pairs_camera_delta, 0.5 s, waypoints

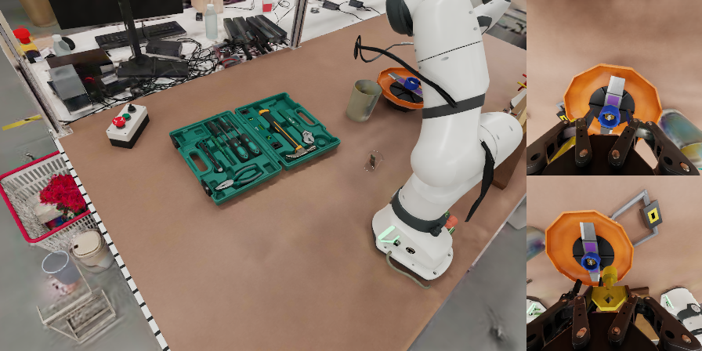R 674 -479 1185, 19 87 45, 81 -40 43, 66. L 643 -377 1189, -17 47 87, -72 54 -44, 70. Camera 757, 8 -64 -76

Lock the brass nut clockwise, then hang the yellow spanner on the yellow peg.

R: position x=-44 y=+17 z=-7 rotation rx=+0.3 ry=+0.2 rz=+0.0 grip=-40 | L: position x=+3 y=+9 z=+0 rotation rx=+5.9 ry=-2.3 rz=+7.7 grip=-6
